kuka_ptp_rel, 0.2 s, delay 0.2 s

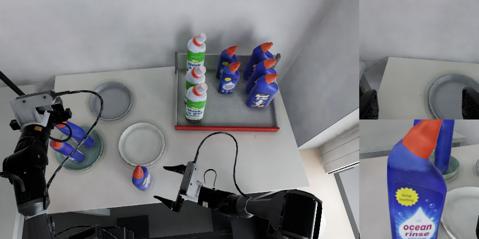R joints 65 95 -20 -2 -58 1, 150 55 140, 36 91 -21, 93 -37 -1, 93. L joints 15 63 -65 -19 31 16, 354 353 346, 87 14 -47, 16 -99 0, 65. Camera 18 12 974, 39 -3 -92, -8 -100 0

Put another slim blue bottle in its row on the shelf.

R: PTP_REL {A1 0.01, A2 3.75, A3 -3.49, A4 0.04, A5 -0.23, A6 -0.02}
R: GRIP(93.8)
L: GRIP(66.5)
